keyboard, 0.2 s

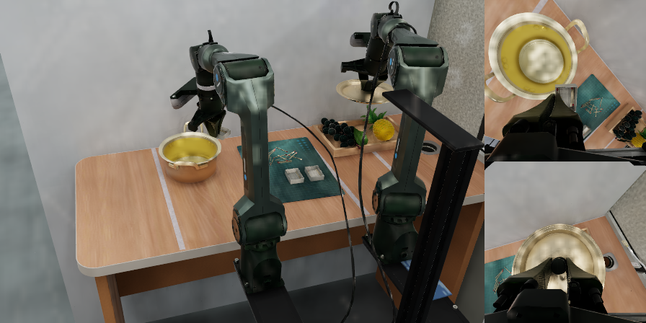R 344 540 1225, 1 88 47, 100 0 -4, 22. L -72 611 1089, 5 99 16, 54 -16 83, 2. Camera 734, 0 54 84, 100 0 0

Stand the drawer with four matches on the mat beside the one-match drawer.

R> x11 L> d18 f3 s7 k1 e5 x1
